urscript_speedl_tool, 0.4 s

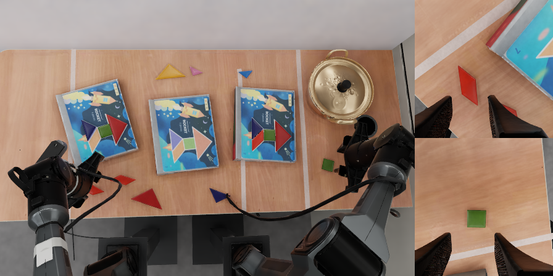R 382 776 94, -1 100 -2, -23 -2 -97, 44. L -226 807 32, 4 100 -3, 53 0 85, 39. Camera 853, 7 98 19, 100 -7 0

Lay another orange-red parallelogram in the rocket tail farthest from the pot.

speedl(in_tool([0.000, 0.000, 0.000, 0.00, 0.00, 0.00]), a=5) # right
rq_move(141) # right
speedl(in_tool([0.003, 0.004, 0.041, 0.00, 0.01, 0.00]), a=5) # left
rq_move(159) # left
